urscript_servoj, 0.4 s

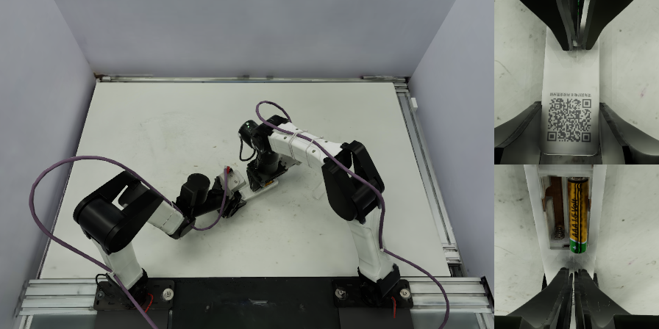R joints 40 125 98 -65 0 99, 299 -11 39, -2 0 -100, -86 -51 2, 0. L joints -37 102 23 53 19 8, 274 37 19, 48 -78 -41, -85 -53 1, 37. Camera -159 13 945, 51 0 -86, -1 -100 -1
servoj([0.7005, 2.1839, 1.7187, -1.1352, -0.0082, 1.7330]) # right
rq_move(255) # right
servoj([-0.6534, 1.7826, 0.4078, 0.9289, 0.3376, 0.1340]) # left
rq_move(152) # left

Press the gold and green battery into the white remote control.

servoj([0.6984, 2.1812, 1.7027, -1.1162, -0.0063, 1.7287]) # right
rq_move(255) # left
